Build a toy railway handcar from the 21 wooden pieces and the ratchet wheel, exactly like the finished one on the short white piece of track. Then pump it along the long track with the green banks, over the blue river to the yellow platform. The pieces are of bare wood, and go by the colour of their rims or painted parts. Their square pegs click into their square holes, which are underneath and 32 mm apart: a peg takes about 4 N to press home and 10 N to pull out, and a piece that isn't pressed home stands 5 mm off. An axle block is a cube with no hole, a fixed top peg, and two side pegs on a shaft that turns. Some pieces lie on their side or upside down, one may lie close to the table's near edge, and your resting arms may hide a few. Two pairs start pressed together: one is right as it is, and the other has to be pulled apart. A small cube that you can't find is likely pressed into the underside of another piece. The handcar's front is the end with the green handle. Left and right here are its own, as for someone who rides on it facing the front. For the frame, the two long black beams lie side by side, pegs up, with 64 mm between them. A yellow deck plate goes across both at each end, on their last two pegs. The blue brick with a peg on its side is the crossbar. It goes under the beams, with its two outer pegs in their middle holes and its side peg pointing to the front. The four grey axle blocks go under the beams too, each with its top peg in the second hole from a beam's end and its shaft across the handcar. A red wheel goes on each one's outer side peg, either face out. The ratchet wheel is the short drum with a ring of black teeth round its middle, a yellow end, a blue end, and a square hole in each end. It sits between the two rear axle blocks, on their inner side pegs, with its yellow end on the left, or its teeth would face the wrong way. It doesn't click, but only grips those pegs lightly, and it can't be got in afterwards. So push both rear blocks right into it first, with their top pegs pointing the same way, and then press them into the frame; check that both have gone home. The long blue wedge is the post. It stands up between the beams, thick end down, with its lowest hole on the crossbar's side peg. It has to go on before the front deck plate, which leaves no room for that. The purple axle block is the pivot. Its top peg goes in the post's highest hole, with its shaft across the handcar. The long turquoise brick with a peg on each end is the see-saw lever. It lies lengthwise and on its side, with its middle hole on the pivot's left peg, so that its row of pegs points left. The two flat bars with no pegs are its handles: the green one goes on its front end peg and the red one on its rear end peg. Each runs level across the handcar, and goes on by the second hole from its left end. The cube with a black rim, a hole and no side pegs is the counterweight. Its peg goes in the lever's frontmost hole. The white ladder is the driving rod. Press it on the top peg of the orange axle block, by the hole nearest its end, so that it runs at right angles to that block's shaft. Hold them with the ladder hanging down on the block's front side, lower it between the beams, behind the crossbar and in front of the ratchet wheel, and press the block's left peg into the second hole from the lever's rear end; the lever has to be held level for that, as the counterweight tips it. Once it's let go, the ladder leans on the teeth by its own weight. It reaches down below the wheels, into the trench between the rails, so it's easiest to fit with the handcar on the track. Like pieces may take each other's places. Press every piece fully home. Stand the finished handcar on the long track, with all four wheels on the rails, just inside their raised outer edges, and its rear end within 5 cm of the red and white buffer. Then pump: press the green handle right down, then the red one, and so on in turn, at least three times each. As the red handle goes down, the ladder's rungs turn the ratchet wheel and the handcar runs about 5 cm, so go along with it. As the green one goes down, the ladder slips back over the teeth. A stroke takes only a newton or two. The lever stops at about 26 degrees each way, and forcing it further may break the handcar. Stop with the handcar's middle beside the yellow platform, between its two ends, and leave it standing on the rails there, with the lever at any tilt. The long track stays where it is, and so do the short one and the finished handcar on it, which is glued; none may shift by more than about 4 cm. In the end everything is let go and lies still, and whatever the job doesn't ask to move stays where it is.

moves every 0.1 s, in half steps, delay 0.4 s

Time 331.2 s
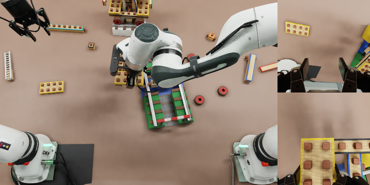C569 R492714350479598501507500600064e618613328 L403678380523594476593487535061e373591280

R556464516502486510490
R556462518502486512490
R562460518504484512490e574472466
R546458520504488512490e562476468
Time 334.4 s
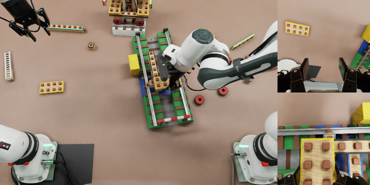C569 R534731353476597495484501599064e647608326 L403678380523594476593487535061e373591280

R504504496
R504504496
R504504494
R504502494
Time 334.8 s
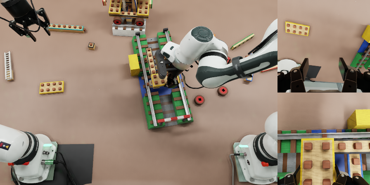C569 R532729355474597496484499599064e646608326 L403678380523594476593487535061e373591280

R502502494
R502502494
R502502494
R502502496
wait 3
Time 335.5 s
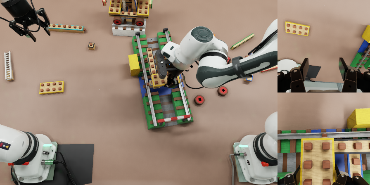C569 R532729355475597496484500599064e646608326 L403678380523594476593487535061e373591280

hold
R496504500
R492508500498498502490
R490508500
R486510498496496504490
R482510496496496506490
R480506498496496506490
R480504500498496506490
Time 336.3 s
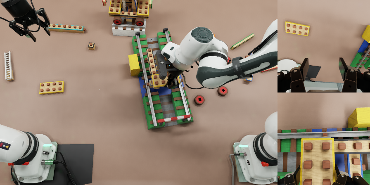C569 R533730355475597496484500599064e647608326 L403678380523594476593487535061e373591280

R480502502498496506490
R480500504500496506490
R482498506500496506490
R482498506
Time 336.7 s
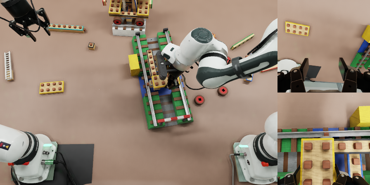C569 R533731354475597495484501599064e647609327 L403678380523594476593487535061e373591280

R482496506
R482496506
R484498506
R490498504
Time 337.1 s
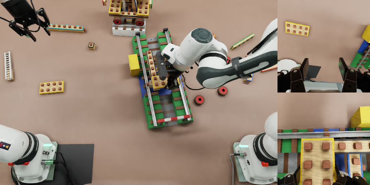C569 R532732354474596494484502599064e647610328 L403678380523594476593487535061e373591280

R494500502
hold
hold
hold
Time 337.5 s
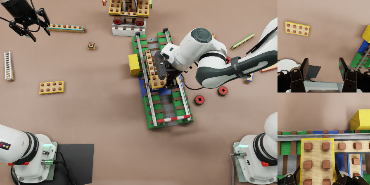C569 R531732354473596494483501599064e647610329 L403678380523594476593487535061e373591280

hold
hold
hold
R500500500
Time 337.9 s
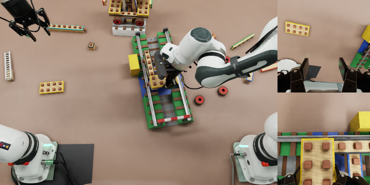C569 R530732355472596494482501598064e646611329 L403678380523594476593487535061e373591280

hold
R500502500
hold
R500504500
R502504500
R502506502
R502506502
R502506500
R500506500
R500506500
R500508500
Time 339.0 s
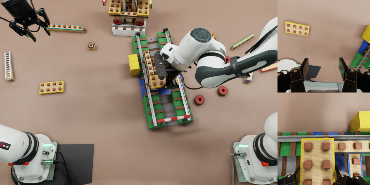C569 R530732355472596493482501598064e646611330 L403678380523594476593487535061e373591280

R502508500
R502508500
R504508500
R504508500
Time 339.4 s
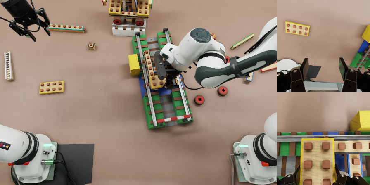C569 R530733355472596493482502598064e646611330 L403678380523594476593487535061e373591280

R504508500
R504508500
R504508500
R506508500
R506508500
R506508498
